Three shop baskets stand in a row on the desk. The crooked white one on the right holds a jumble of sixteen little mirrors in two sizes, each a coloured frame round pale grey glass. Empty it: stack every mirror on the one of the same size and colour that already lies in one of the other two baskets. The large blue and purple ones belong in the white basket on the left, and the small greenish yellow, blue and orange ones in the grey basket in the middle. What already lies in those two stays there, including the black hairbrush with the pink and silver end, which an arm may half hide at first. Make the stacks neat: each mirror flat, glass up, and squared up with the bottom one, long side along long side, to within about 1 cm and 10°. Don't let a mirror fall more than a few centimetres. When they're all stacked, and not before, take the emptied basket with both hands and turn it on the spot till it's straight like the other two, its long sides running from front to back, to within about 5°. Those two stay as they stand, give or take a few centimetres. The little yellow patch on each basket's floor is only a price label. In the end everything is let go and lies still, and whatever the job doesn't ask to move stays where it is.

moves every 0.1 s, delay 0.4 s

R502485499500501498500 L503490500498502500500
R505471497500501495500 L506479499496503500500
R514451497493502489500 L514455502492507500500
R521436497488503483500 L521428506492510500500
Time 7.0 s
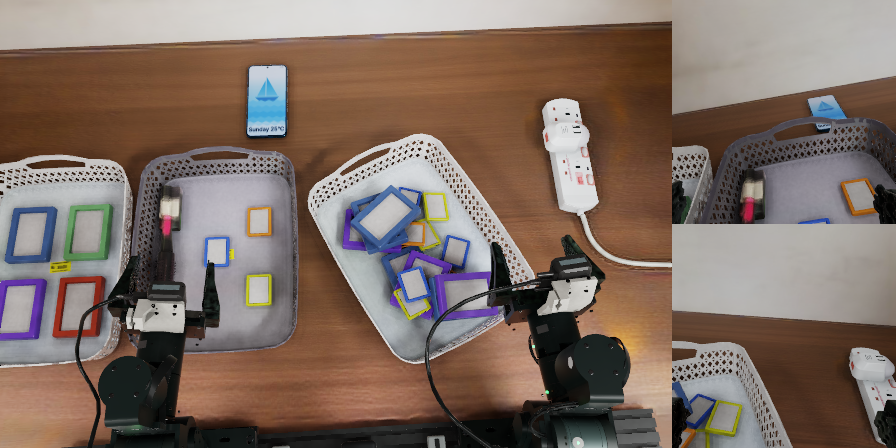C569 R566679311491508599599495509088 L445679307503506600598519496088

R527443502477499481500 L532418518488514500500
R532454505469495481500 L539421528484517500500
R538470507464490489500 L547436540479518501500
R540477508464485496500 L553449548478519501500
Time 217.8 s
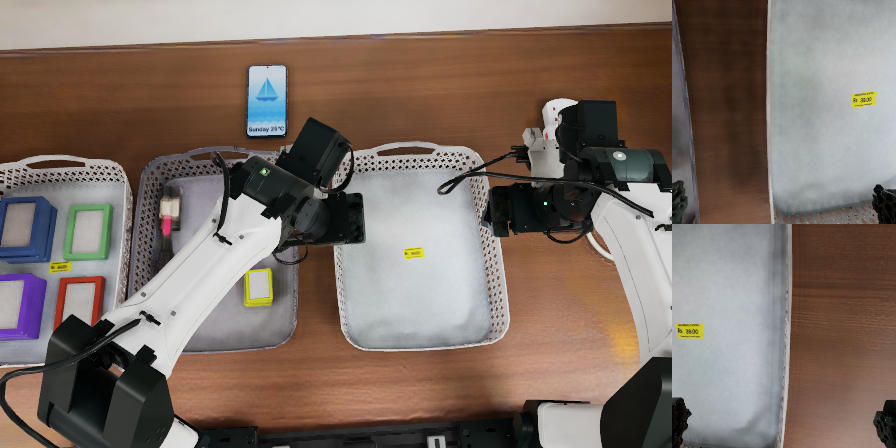C569 R566690323486597520599513508087 L497690320524595518597475501087

done
